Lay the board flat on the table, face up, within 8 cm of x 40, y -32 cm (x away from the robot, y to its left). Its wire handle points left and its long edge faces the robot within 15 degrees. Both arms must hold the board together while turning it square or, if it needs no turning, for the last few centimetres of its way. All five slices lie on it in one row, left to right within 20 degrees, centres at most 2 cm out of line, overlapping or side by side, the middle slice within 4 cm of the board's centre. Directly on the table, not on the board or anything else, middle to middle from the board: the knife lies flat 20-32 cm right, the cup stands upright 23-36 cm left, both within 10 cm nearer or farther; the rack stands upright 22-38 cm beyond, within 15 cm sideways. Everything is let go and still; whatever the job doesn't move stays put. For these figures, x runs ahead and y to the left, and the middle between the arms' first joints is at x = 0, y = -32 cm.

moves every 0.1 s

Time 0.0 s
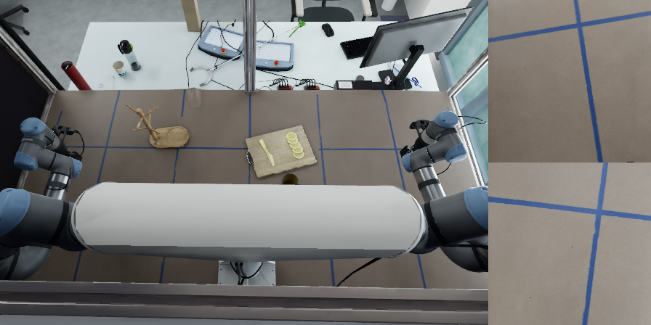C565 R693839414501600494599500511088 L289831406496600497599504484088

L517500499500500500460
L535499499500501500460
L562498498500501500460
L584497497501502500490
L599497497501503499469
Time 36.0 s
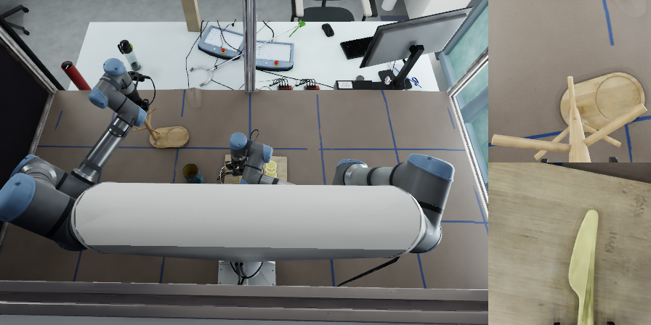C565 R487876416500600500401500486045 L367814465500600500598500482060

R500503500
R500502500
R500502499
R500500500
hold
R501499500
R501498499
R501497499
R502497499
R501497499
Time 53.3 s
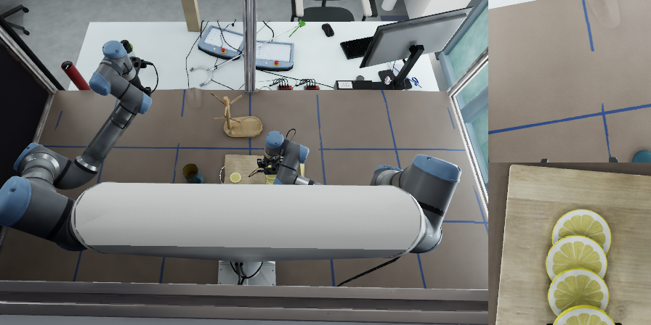C565 R526872416500600500400500496057 L376791464499600500598501482060

R432485476
R420492471
R417497470
R418500470
R434506475
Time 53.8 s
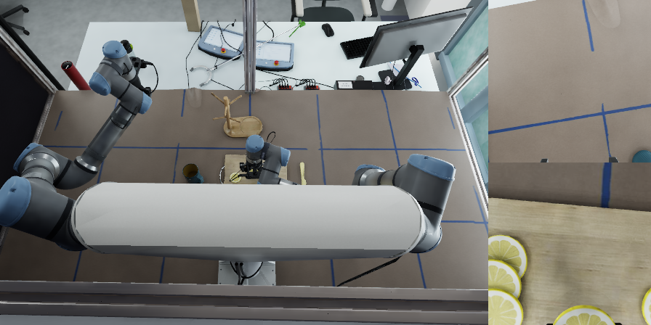C565 R503869408500600500400500496057 L376791464499600500598501482060

R450512481
R469516488
R482517493
R491513496
R495509498
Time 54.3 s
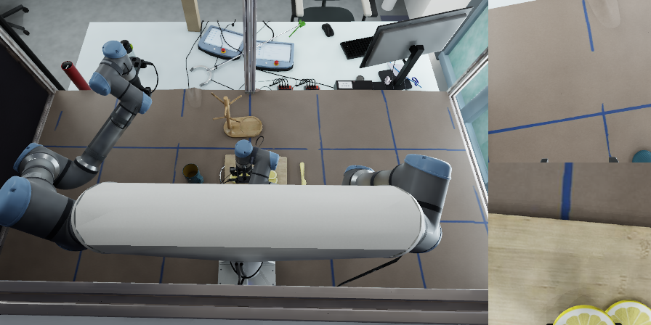C565 R493872405500600500400500496057 L376791464499600500598501482060

R498506499
R499504500
R499503500
R500502500
hold
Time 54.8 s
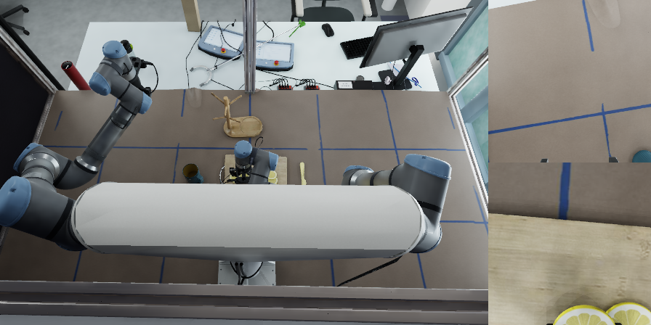C565 R493874405500600500400500496057 L376791464499600500598501482060

hold
hold
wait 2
R500498500500500500519
R500495500500500500519
R500487500500500500519
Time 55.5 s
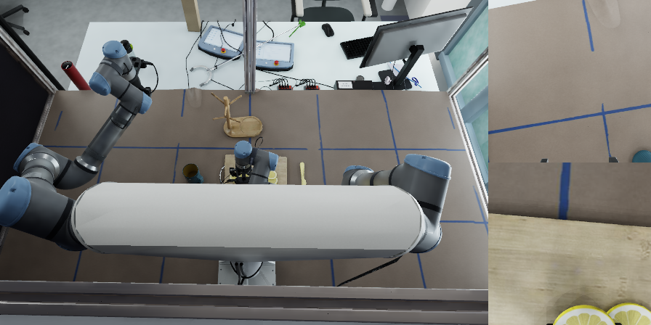C565 R493874405500600500400500496057 L376791464499600500598501482060

R500479500500500500519
R514472502500500500518
R529468505500499500500
R553477508500498500500
R574488510500497500500
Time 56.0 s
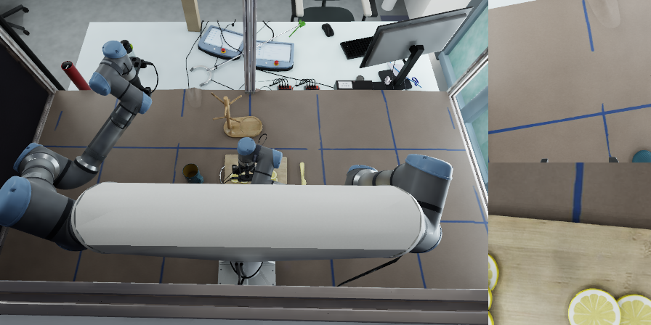C565 R499867405500600500400500496076 L376791464499600500598501482060

R588498512500497500500
R596504513500496500500
R582514511500497500500
R567523509
R545527506
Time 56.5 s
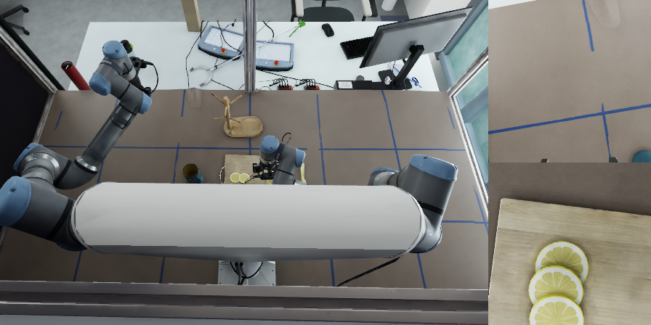C565 R523869408501600500400501492076 L376791464499600500598501482060

R527528504
R515523502
R509518502
R505512501
R503508500
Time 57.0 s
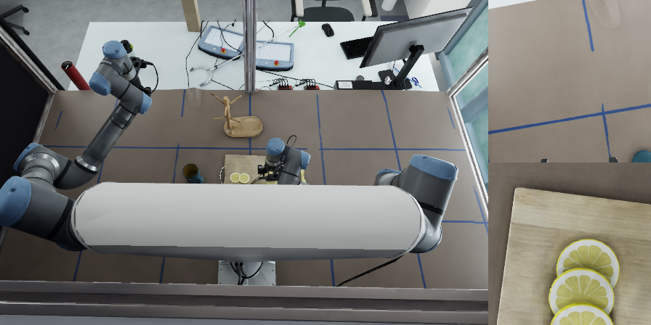C565 R528875409500600500400500492076 L376791464499600500598501482060

R502504500
R502503500
hold
hold
hold
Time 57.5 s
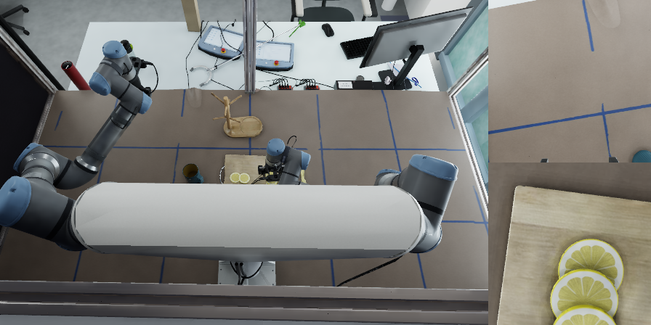C565 R528877409500600500400500492076 L376791464499600500598501482060

hold
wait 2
R499499500500499500468
R499498500500499500468
R499498500501499501468
R499498500
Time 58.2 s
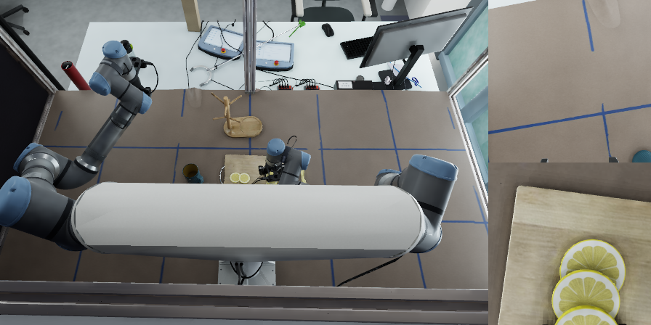C565 R529877409501600500400501492061 L376791464499600500598501482060

R495486499501500501460
R491475497500500500460
R470475491500500500460
R450477487500500500460
R434484483
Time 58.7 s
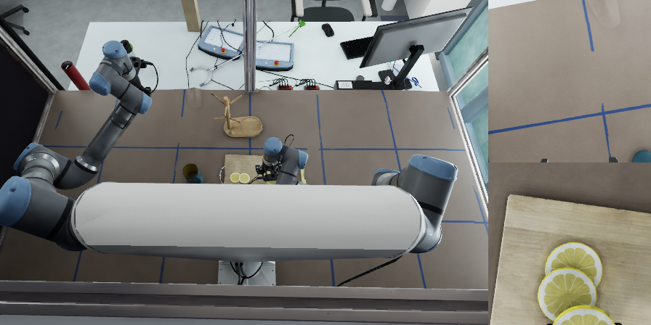C565 R522871407500600500400500491057 L376791464499600500598501482060

R424491480
R437502483
R450510487
R468514491
R482516495
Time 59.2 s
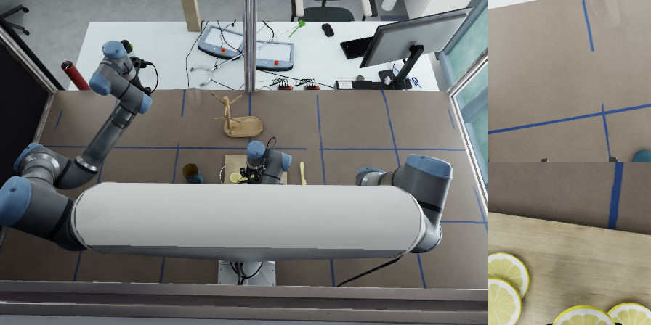C565 R506871403500600500400500491057 L376791464499600500598501482060

R490513497
R495509499
R498506500
R499503500
R499502500
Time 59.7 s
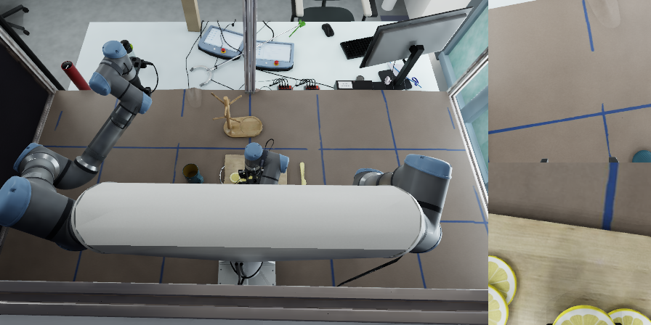C565 R504874403500600500400500491057 L376791464499600500598501482060

hold
hold
hold
hold
hold
R500497500500500500519
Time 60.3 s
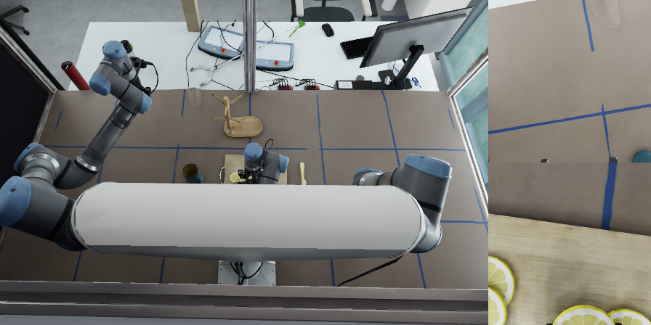C565 R503874403500600500400500491057 L376791464499600500598501482060

R500495500500500500519
R501486500500500500519
R500477500500500500519
R517472500500504500519
R533470500500508500500
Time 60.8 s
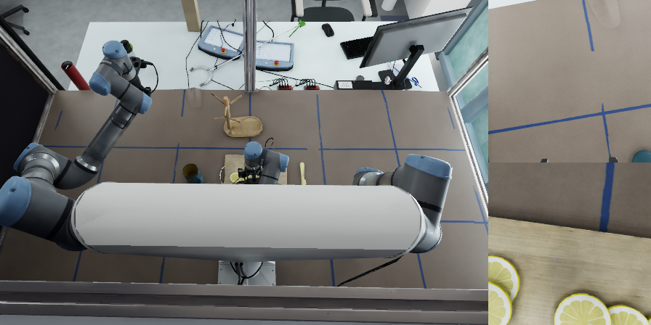C565 R504870402500600500400500492076 L376791464499600500598501482060

R558481498500513500500
R578492497500518500500
R576508497500517500500
R568521498500516500500
R547526499500511500500
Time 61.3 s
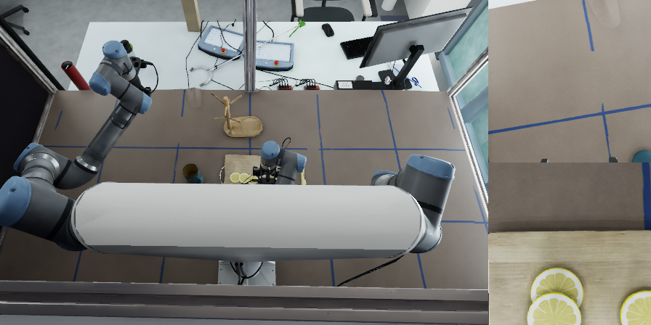C565 R523869401500600500400500508076 L376791464499600500598501482060

R530528500500507500500
R517523500500504500500
R509519500
R505513500
R503509500
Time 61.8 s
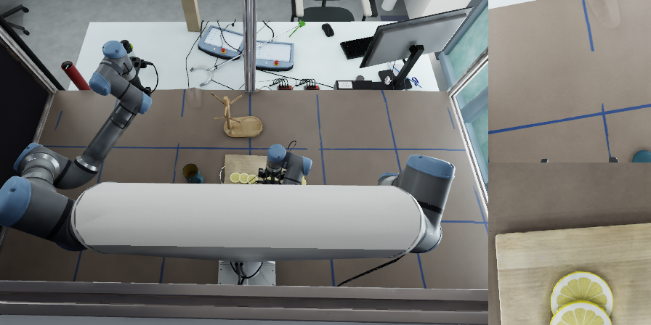C565 R528875401500600500401500512076 L376791464499600500598501482060

R502505500
R502503500
R502502500
R502501500
R502501500
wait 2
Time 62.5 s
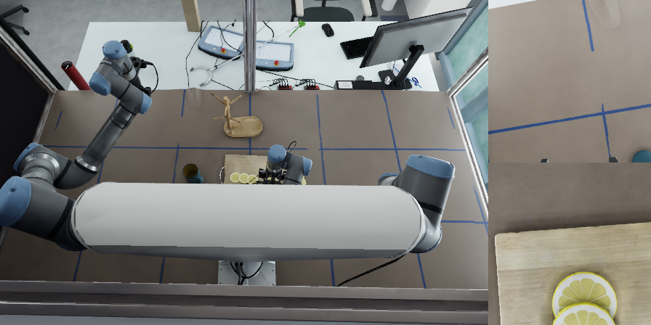C565 R529876401500600500401500512076 L376791464499600500598501482060

hold
hold
hold
R499499500500500500468
R499499500500500500468
R499499500500500500468
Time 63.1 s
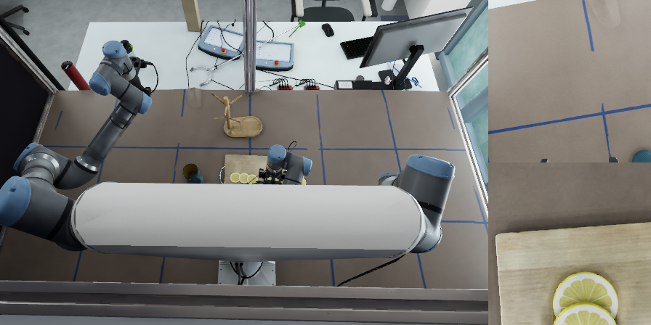C565 R529876401500600500401500513071 L376791464499600500598501482060

hold
R494487499500500500460
R489475499500500501460
R470474497500499501460
R452477496500499501460
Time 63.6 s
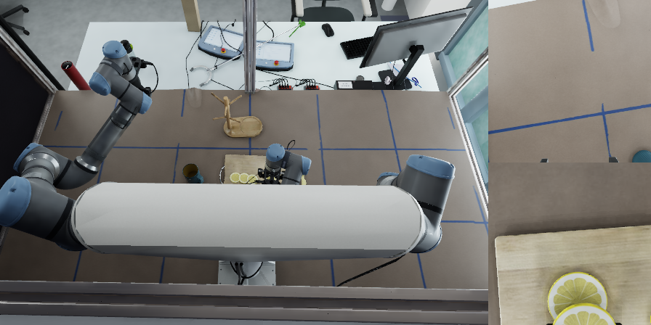C565 R526872401500600500401500512057 L376791464499600500598501482060

R452491496
R457503495
R472511496
R483515498
R491512499
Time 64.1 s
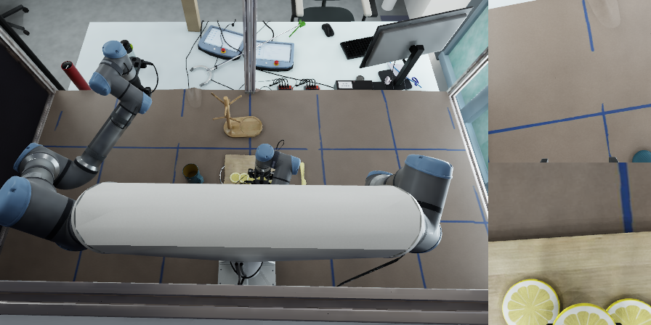C565 R515872400500600500401500512057 L376791464499600500598501482060

R496509499
R498505499
R499503499
hold
hold
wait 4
